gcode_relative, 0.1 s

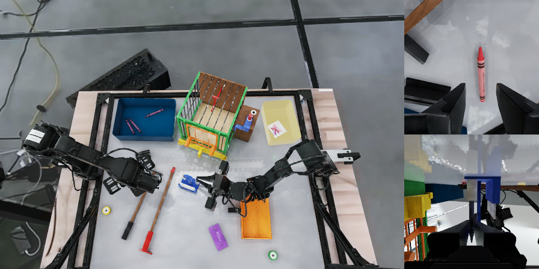R -49 18 74, 37 91 -18, -93 37 0, 6. L -14 289 53, 28 20 -94, -57 82 0, 27. Camera -277 -1 1026, 40 1 -92, -1 -100 -1

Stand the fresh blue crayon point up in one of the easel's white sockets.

T1 G91 G1 X-0.3 Y-0.1 Z-1.4 A0.0 B0.0 C0.0 S0.0
T2 G91 G1 X0.0 Y0.0 Z0.0 A0.0 B0.0 C0.0 S28.5
